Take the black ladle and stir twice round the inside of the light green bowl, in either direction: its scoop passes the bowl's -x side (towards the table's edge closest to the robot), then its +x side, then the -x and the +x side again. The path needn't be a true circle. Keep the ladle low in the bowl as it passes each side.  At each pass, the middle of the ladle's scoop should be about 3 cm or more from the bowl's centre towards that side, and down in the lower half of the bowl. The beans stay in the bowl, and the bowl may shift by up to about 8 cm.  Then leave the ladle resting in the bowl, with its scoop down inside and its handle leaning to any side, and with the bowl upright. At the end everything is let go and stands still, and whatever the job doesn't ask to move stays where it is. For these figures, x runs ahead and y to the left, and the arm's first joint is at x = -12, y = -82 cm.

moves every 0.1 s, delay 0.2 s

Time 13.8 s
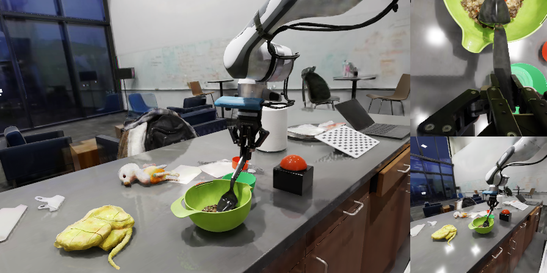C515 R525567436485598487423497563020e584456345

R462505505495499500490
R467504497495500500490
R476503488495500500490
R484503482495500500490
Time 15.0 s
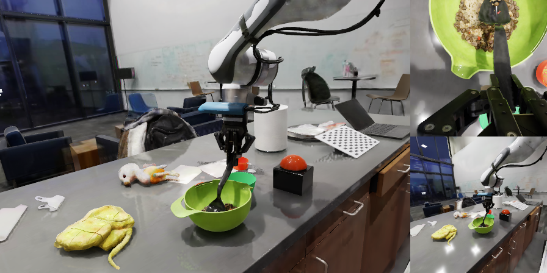C515 R519569426488598484422500562020e583456343

R532500491
R528500498
R520501506
R513501512
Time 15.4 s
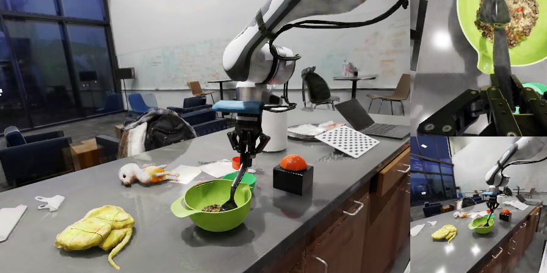C515 R528569424486598483423500563020e588454338

R504502518
R496502524
R486502529
R479504532
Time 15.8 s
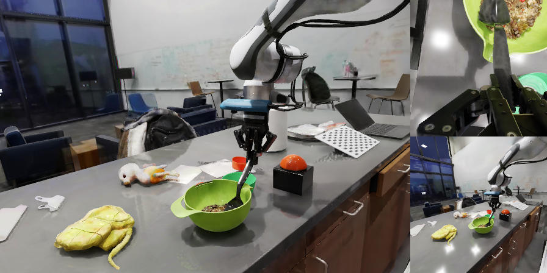C515 R531568427485598485423498564020e588455339

R472506531498498500490
R466507528497498500490
R462507520497498500490
R460506513496498500490
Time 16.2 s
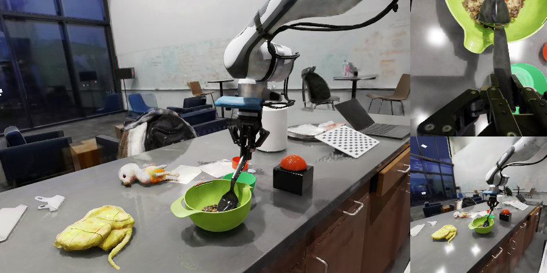C515 R526567436485598487422497563020e584456344

R463506504496499500490
R467505497495500500490
R476504489495500500490
R483503483495500501490
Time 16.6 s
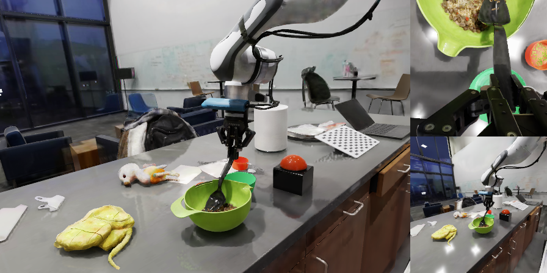C515 R516568438486598487422497562020e580458349

R492506480493496502490
R498510478491491504490
R507515479488488506490
R512517483487488507490
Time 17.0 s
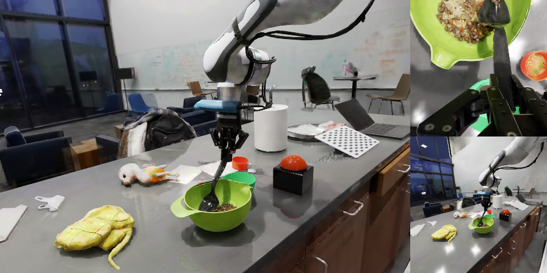C515 R513569435487598484420499560020e579458350

R515517489488489507490
R512515493490492506490
R505514497490493506490
R499512498491493505490
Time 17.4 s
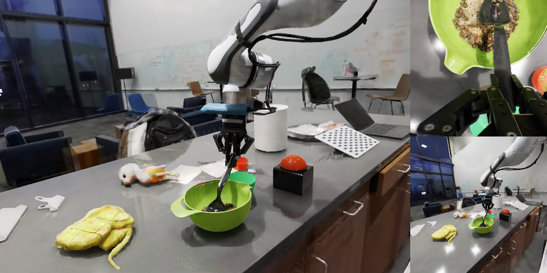C515 R517573432484596475415500552020e579459352

R495511500491493505490
R494510503491494505490
R493510505491494505490
R494511506491494505490
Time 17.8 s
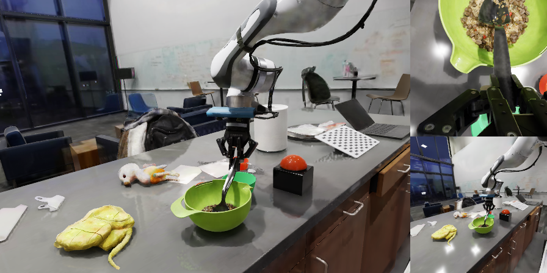C515 R518576431484594470412500547020e577460355

R495509506492495505490
R495506504493497504490
R495504502494498504490
R495502501495498504490
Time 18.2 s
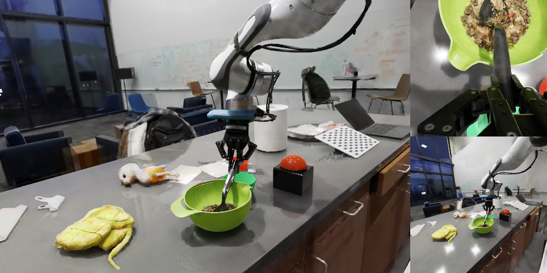C515 R518578432483592465410500544020e576462358

R495502500495498503490
R496502500495499503490
R497502501496499503490
R498502501498499502490
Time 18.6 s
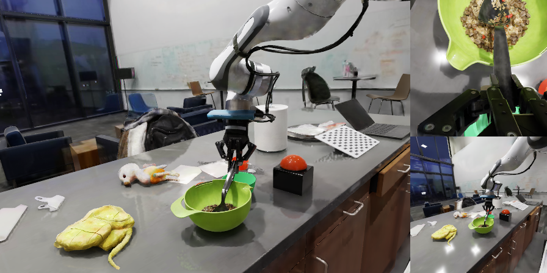C515 R517578432482591463410500544020e575463360

hold
R498500499
R498498498
R499498498
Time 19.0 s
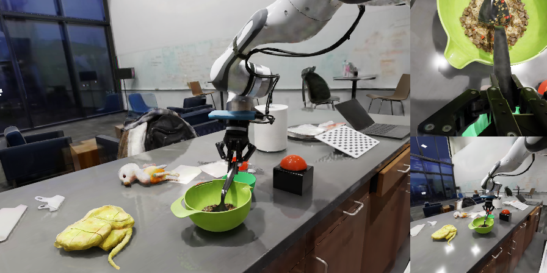C515 R517579433481590461410499543020e574464362

R500499498
hold
R502499499
R502499499
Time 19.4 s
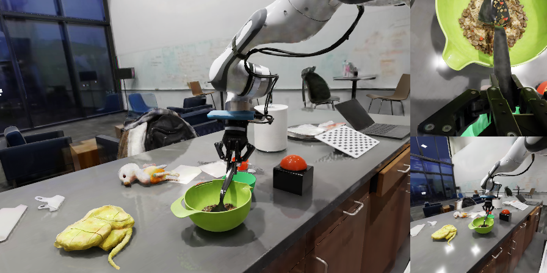C515 R516579433481590461409499543020e574464362

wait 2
R501499498
R500499498
R501499498500501500540
R501499499500501500540
R501499499500501500540
R501499499500501500531
R502486503500501500523
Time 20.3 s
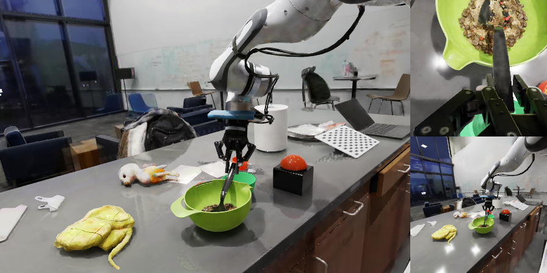C515 R516578433481590461410499543037e575463362

R504474507500500500514
R505455509500500500506
R505441511
R504434509
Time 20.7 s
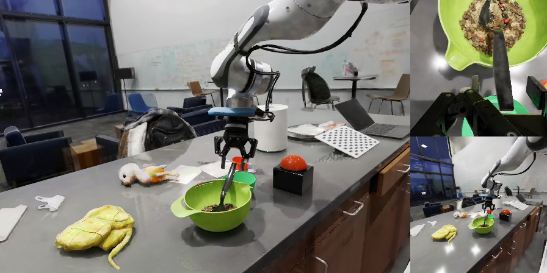C515 R517573433480590461410498543061e576462360

R503432506
R503454504
R503476505500499497500
R504495505500499497500
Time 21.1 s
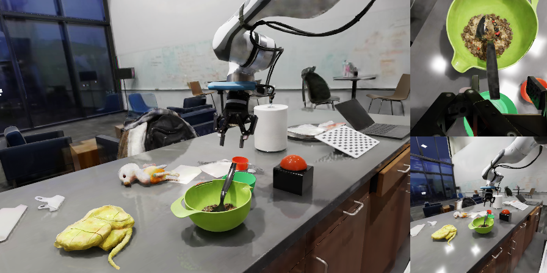C515 R517553434478589461410497544061e579460356

R504504507499499497500
R503506507500499497500
R503506507500499497500
R502505507
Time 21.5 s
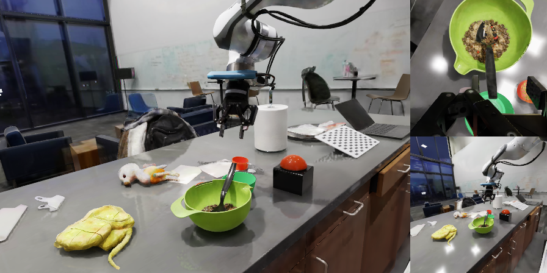C515 R517550433478590461410497544061e580459354

R500503507
R498501505
R498500503
R498499501
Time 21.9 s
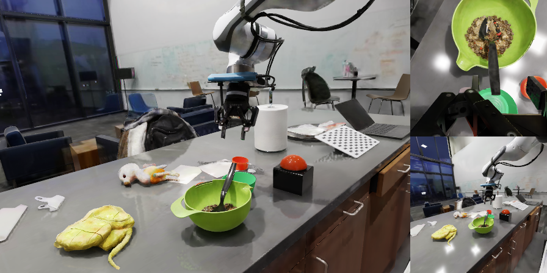C515 R518552435480590461410499543061e579460355

hold
hold
hold
hold
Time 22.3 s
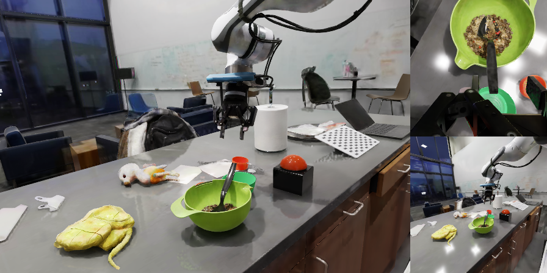C515 R517551435481590461410499543061e579460356

hold
hold
hold
hold
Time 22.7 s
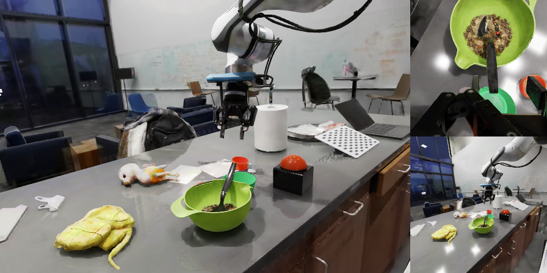C515 R517551435481590461410499543061e579460356

hold
hold
hold
hold
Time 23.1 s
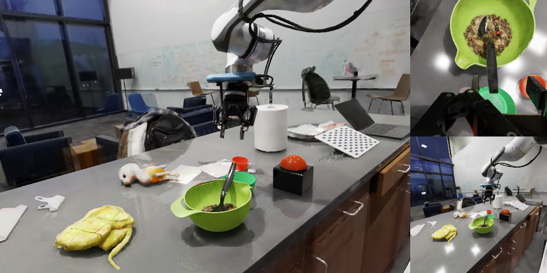C515 R517551435481590461410499543061e579460356

hold
hold
hold
hold
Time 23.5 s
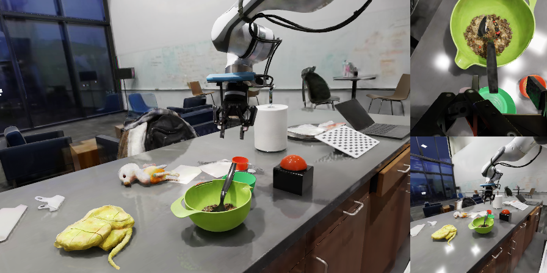C515 R517551435481590461410499543061e579460356

done
